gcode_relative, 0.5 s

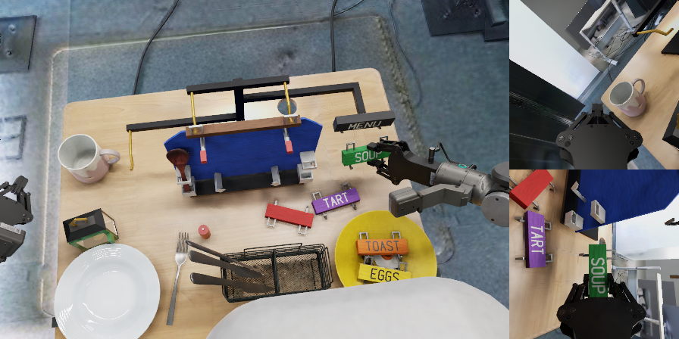R 398 -243 120, 62 60 -50, 59 7 81, 30. L 402 422 203, 92 -34 -18, -36 -62 -70, 0. Camera 96 43 912, 36 -5 -93, -13 -99 0

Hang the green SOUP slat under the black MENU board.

T1 G91 G1 X-16.1 Y20.6 Z41.8 A2.2 B-20.2 C-3.0 S0.0
